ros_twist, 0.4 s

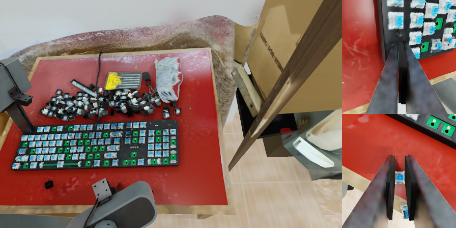R 514 -6 26, -6 50 -87, 99 13 1, 10. L 309 258 31, -15 -40 -90, -32 -84 43, 0. Camera 640 -128 505, 11 48 -87, 93 -36 -8

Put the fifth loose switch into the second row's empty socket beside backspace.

right_twist: {linear: {x: -0.004, y: 0.037, z: 0.075}, angular: {x: -0.01, y: 0.02, z: -0.08}}
right_gripper: {position: 0.005}
left_twist: {linear: {x: 0.000, y: 0.000, z: 0.000}, angular: {x: 0.00, y: 0.00, z: 0.00}}
left_gripper: {position: 0.000}
